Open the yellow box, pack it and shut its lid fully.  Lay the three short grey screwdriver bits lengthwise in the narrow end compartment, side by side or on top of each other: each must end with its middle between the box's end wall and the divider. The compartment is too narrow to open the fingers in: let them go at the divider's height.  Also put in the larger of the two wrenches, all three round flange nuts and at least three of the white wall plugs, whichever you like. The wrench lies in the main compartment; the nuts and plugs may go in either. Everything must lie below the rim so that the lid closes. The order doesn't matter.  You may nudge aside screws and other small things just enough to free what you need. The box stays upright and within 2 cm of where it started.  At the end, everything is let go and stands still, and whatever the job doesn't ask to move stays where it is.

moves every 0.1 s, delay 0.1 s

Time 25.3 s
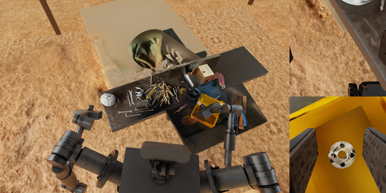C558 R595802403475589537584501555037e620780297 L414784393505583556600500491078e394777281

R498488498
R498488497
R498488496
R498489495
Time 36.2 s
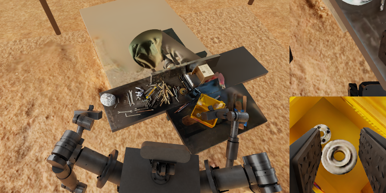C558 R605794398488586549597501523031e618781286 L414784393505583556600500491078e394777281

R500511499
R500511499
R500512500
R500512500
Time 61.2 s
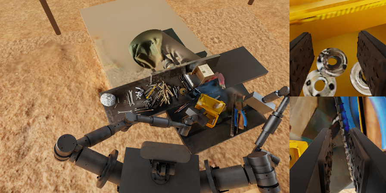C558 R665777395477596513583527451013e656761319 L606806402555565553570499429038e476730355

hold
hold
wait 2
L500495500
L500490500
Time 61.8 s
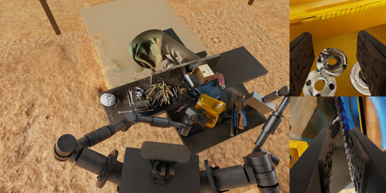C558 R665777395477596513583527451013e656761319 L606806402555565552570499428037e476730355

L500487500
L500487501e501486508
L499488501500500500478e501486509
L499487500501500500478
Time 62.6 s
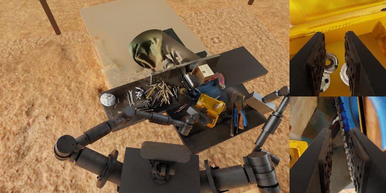C558 R665777395477596513583527451013e656761319 L606797399555565552569499428016e475724361

L498489496
L497489497e497488508
L498493499e499490506
L499497500
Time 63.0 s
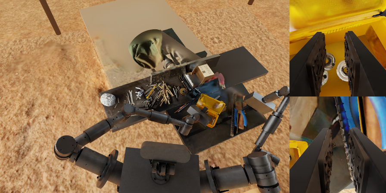C558 R665777395477596513583527451013e656761319 L605792397555565552569498428016e474721364

hold
hold
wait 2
L498499503e498499502
L493498512502500500500e493497507
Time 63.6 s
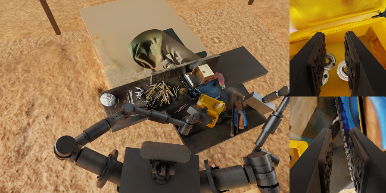C558 R665777395477596513583527451013e656761319 L605792397555565552569498428016e473720365

L484496523504499500500e486495514
L475494533505499500500e479493521
L465493542506498500500e471490527
L453494549506497500500e463487530
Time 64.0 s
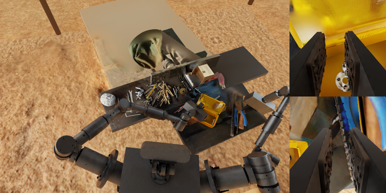C558 R665777395477596513583527451013e656761319 L598790407555562556570502429016e466717371

L443496552506497501500e456484532
L432499553507497502500e449482531
L422502551506497503500e442481529
L412506546504496503500e436479526
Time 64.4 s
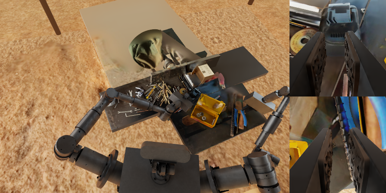C558 R665777395477596513583527451013e656761319 L573789428552557564573510432016e447710383

L402508541503495503500e431477521
L395510531502495504500e428475515
L390511522500495504500e425474508
L388510515498494503500e425473500
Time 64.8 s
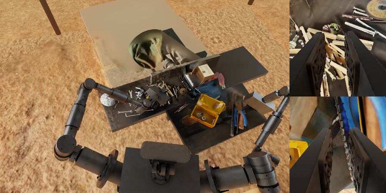C558 R665777395477596513583527451013e656761319 L532792443545557569577515438016e419701391

L389511500496493502500e426474493
L394509489495492502500e429475486
L400507480494492501500e433475481
L412503474494492499500e440476476
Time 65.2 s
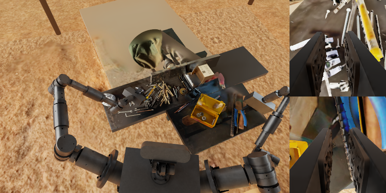C558 R665777395477596513583527451013e656761319 L487797441536563569582514444016e389690388

L420501469493491498500e444477473
L432499466493491497500e452480471
L444495469494492497500e459482472
L457495470495493497500e466485474
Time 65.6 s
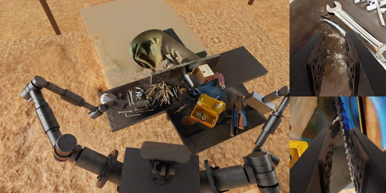C558 R665777395477596513583527451013e656761319 L456797428530568566589505454016e367681378

L468495475496494497500e474489478
L478496480497496498500e482492483
L488497490498497499500e490495490
L495499496e496498496
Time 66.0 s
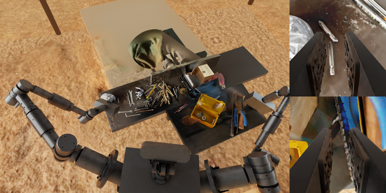C558 R665777395477596513583527451013e656761319 L445795418528571564592500460015e357676369

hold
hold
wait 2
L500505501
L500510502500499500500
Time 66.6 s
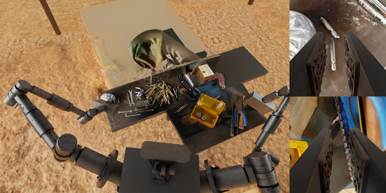C558 R665777395477596513583527451013e656761319 L444795417528572564592499461015e356676369

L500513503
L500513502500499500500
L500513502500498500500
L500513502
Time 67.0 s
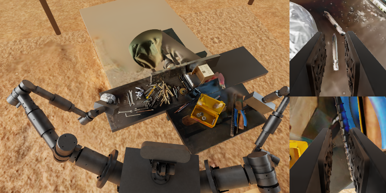C558 R665777395477596513583527451013e656761319 L443800418526572565593499464015e358679371

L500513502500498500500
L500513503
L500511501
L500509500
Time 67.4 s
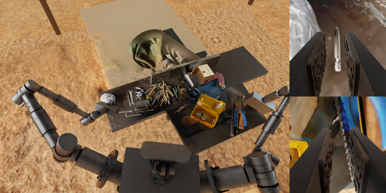C558 R665777395477596513583527451013e656761319 L443805419524572565594499466015e361683374

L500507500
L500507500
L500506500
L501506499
